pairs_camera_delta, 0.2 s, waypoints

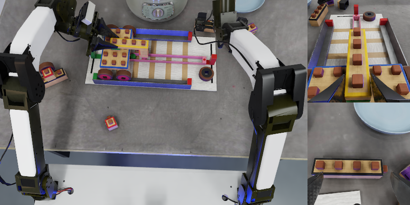R 231 -284 870, 13 -40 91, 99 15 -7, 87. L -130 -203 815, 87 24 43, -8 93 -36, 31. Camera 795, -1 -35 -94

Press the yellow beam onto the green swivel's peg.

R: position x=+0 y=+0 z=+0 grip=+1 | L: position x=-5 y=+2 z=+2 rotation rx=+0.1 ry=-0.3 rz=+0.0 grip=-31
